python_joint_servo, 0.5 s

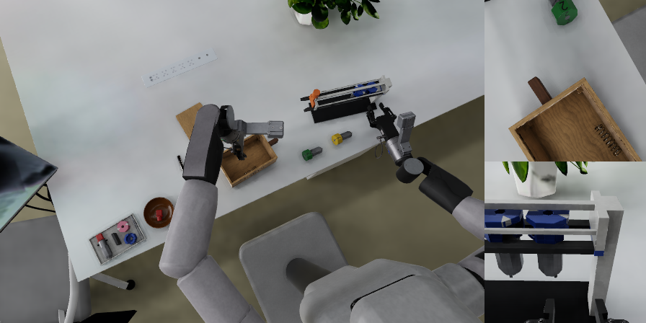R joints -17 54 -18 -90 55 -18 -21, 475 -446 69, 95 -18 -26, -18 -98 -1, 36. L joints -92 15 112 -51 -32 3 -71, 529 55 143, -8 -24 -97, -90 43 -3, 64. Camera 283 172 1120, 20 -9 -98, -41 -91 0
right.servo_j([-0.299, 0.948, -0.317, -1.564, 0.956, -0.310, -0.368])
right.gripper.move(0.036)
left.servo_j([-1.599, 0.257, 1.959, -0.894, -0.552, 0.052, -1.245])
left.gripper.move(0.064)

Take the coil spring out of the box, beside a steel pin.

right.servo_j([-0.319, 0.981, -0.291, -1.532, 1.005, -0.306, -0.319])
right.gripper.move(0.038)
left.servo_j([-1.630, 0.242, 2.070, -0.866, -0.600, -0.043, -1.247])
